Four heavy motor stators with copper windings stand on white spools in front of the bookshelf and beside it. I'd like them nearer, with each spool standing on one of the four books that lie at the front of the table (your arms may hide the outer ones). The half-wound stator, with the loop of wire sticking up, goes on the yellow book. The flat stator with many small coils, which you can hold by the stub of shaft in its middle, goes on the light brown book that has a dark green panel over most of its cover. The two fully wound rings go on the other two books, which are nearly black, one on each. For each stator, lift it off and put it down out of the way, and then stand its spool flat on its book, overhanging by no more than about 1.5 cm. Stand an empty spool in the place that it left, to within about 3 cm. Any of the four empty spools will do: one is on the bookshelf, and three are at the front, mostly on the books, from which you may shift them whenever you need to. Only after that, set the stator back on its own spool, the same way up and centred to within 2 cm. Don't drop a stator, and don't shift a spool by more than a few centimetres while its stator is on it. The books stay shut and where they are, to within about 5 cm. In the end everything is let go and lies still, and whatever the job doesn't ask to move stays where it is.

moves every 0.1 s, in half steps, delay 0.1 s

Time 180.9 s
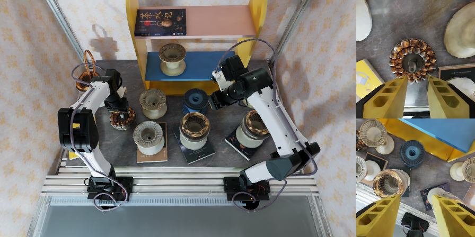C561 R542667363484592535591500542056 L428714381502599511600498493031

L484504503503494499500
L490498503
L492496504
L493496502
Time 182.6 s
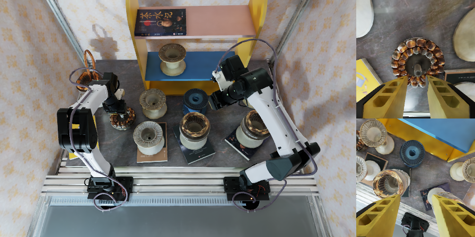C561 R542667363484592535591500542056 L426717381502599513600498497031

L502528507
L503534505
L503538503
L503538503
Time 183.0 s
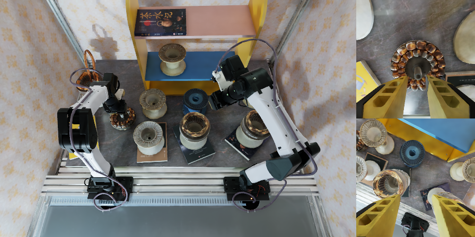C561 R542667363484592535591500542056 L426719382502599515600498497031

L503536503494500500500
L502532501494500500500
L502530501491500501500
L503528499491502501500
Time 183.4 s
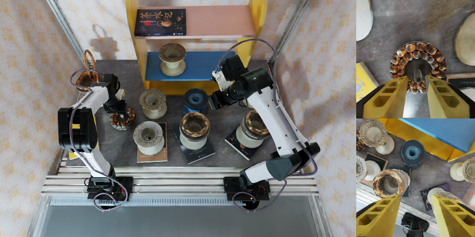C561 R542667363484592535591500542056 L426720382502599516600498497031

L503528499491502501500
L503526499491502501500
L503520499494502500500
L502510501
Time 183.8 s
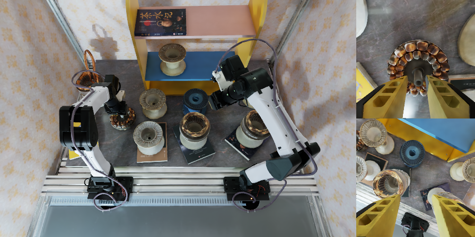C561 R542667363484592535591500542056 L426723382502599512600498497031

hold
hold
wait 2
L502500501500500500469
L502500501500500500469
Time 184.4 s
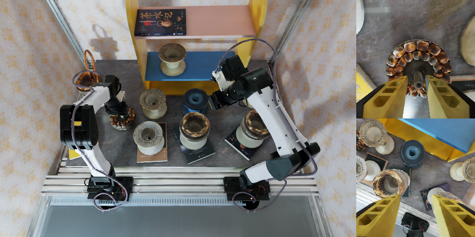C561 R542667363484592535591500542056 L426723382503599512600497497014

L497500501499500502487
L497500501499500502486
L497500501499500502486
L497478501
L496458501
L495438503
L496418501
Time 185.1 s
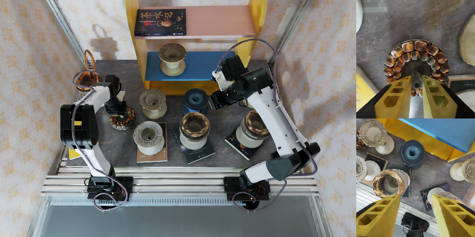C561 R542667363484592535591500542056 L426723382503599511600498497015

L497420501
L497424508508500501490
L499430516515500501490
L499432523517500499490
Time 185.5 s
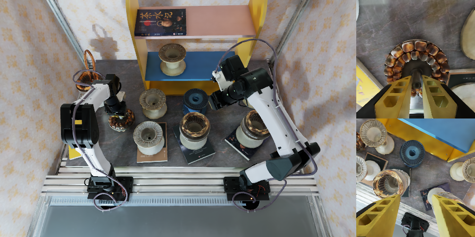C561 R542667363484592535591500542056 L426721379502600504600498497015

L499432527519500500490
L499432527519500500490
L499436527519500500490
L499448521517500499490
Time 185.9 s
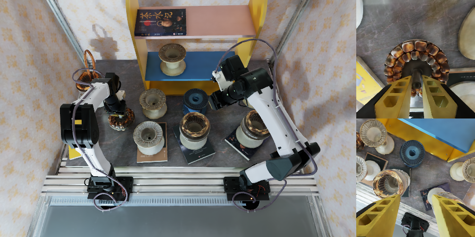C561 R542667363484592535591500542056 L426718381502600506600498497015

L499458510515500499490
L499468504511500499490
L499480502506500500490
L499492504
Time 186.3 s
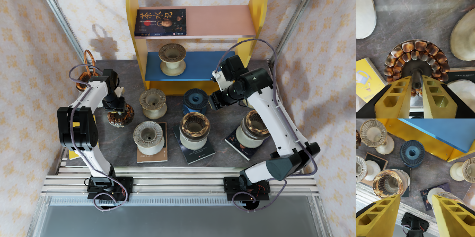C561 R542667363484592535591500542056 L426713381502599511600498497015

L499502508
L499502508
L499502510
L499502510
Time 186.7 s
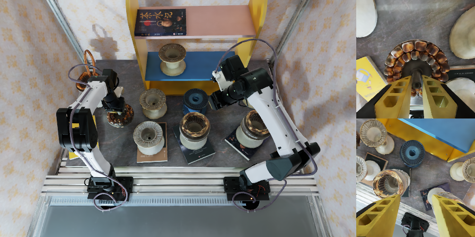C561 R542667363484592535591500542056 L426713381502599510600498497015

L499502510
L499502510
L499502510
L499502508
L500502506
L501504504
L501504503
L499504502
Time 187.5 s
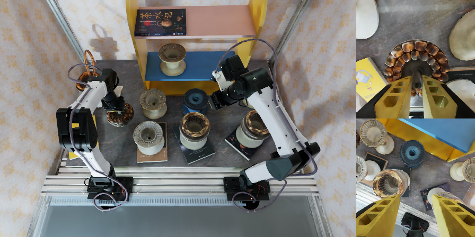C561 R542667363484592535591500542056 L426713382502599512600498497015

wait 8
L506486494500502500490
L514470490500504500490
L522442478500508500490
L531420464498510499490
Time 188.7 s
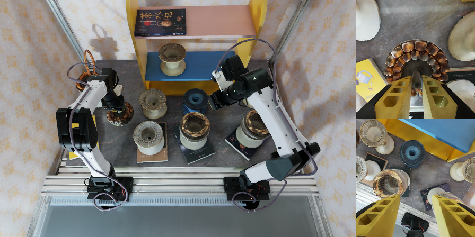C561 R542667363484592535591500542056 L426711383502599513600499497015

L546398450496516499490
L563382439496522499490
L575382428496528499490
L580390420496530499490
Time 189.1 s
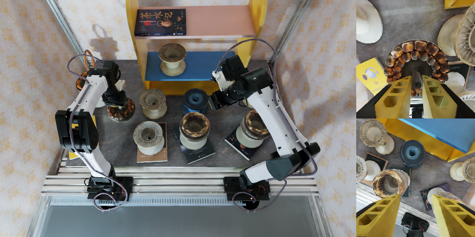C561 R542667363484592535591500542056 L433698382502599513599499488015

L578416408494532498490
L572440400492532499490
L555460407492526499490
L551470407492526499490
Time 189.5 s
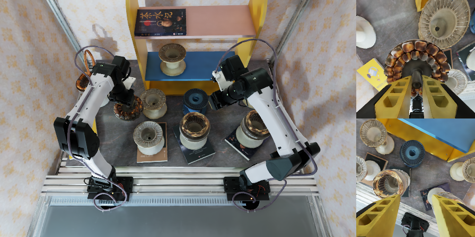C561 R542667363484592535591500542056 L445688373504599513596499472015

L552474408496528499490
L557480405496532499490
L560492398496536499490
L554508392491536501490
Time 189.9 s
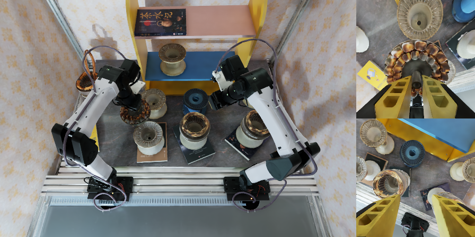C561 R542667363484592535591500542056 L455683365508599515590500457015

L540518402489530502490
L531522414490528503490
L526522424493524502490
L520520435494520500490
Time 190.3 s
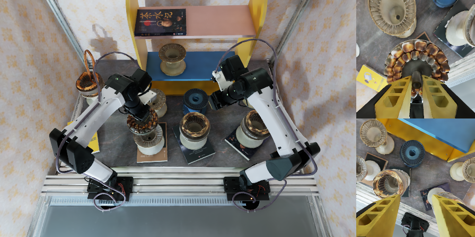C561 R542667363484592535591500542056 L462685354508599511583499444015

L515524448496516501490
L509528461496510499490
L507530467498508499490
L503530472498506499490
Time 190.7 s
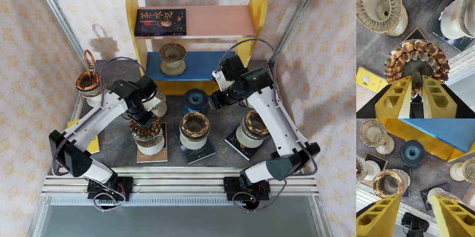C561 R542667363484592535591500542056 L465688350508599509579499439015

L501528473
L498526476
L497526478
L497526478
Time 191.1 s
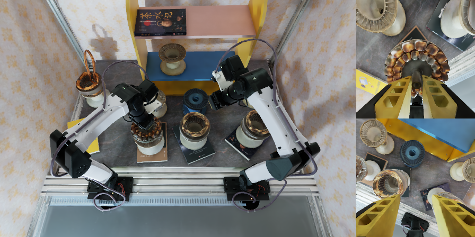C561 R542667363484592535591500542056 L465691350508599509578499438015

L497522478
L498516476
L496512475
L496510475
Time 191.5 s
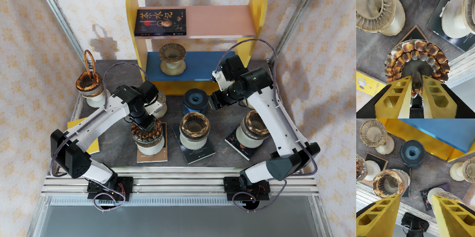C561 R542667363484592535591500542056 L465693350508599509578499438015

L494510475
L494510473
L494506475
L497504484
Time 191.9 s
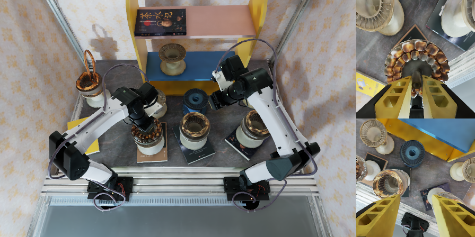C561 R542667363484592535591500542056 L465694348509599510577499437015

L499502491
L497504495
L497504495
L497504495
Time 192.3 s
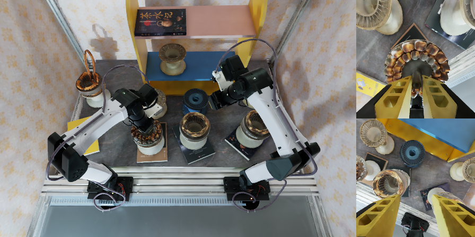C561 R542667363484592535591500542056 L465694347509599510577499437015

L499502496
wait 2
L499516497
L499530497
L498528499
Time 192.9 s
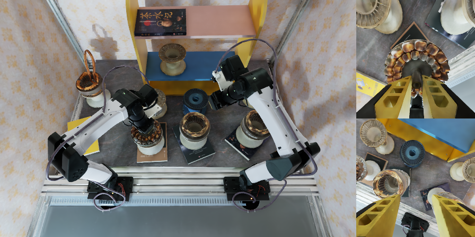C561 R542667363484592535591500542056 L464696346508599508577499437015

L503516503
L504516506498500499524
L504518506498500499524
L504518506497500501520
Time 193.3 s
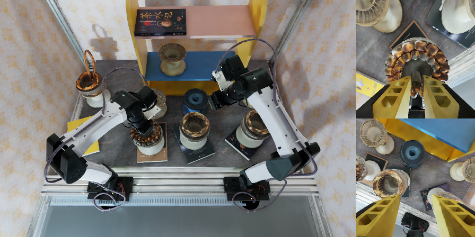C561 R542667363484592535591500542056 L464694347511599512577499437037

L502526501492500506500
L499532497489500507500
L497532497489500509500
L496504494489500507500
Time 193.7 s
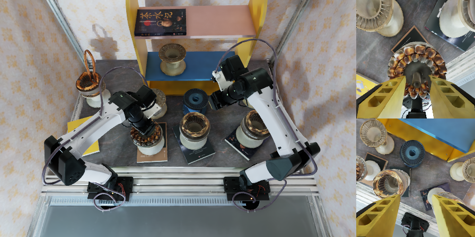C561 R542667363484592535591500542056 L465695348511599512577499437038

L494474492492500506500
L491434489498500499528
L490404486503500497528
L480412485506498494515
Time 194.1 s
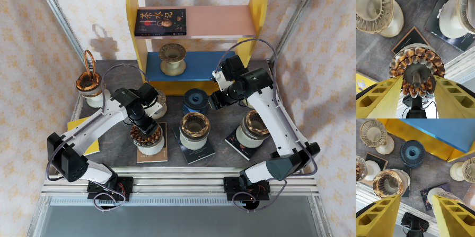C561 R542667363484592535591500542056 L466689349512598514577499437065

L469430485506496494500
L446452503506488496500
L432460526506480494500
L444468523506484496500
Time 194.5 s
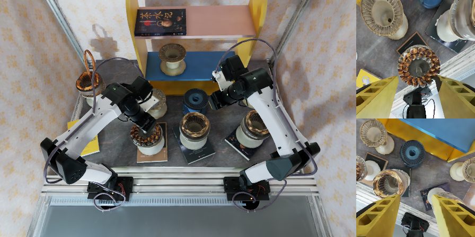C561 R542667363484592535591500542056 L461683351513598517582499443065

L446472528506488496500
L446472534508490494500
L435472550510486495500
L433474555510488495489
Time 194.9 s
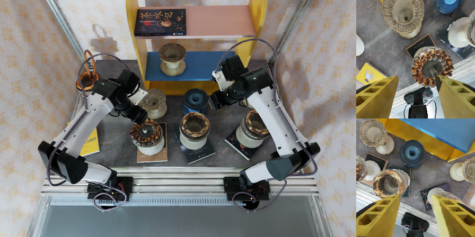C561 R542667363484592535591500542056 L451682358512597520588499453065

L440478560510492495489
L441482567510494495493
L464486551510500497500
L463486553511504498500
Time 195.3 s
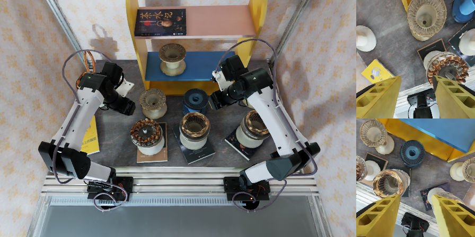C561 R542667363484592535591500542056 L441681366511597523592499462055

L460484556511504498500
L442484571511500498500
L460484556511502498500
L460486554511504498500
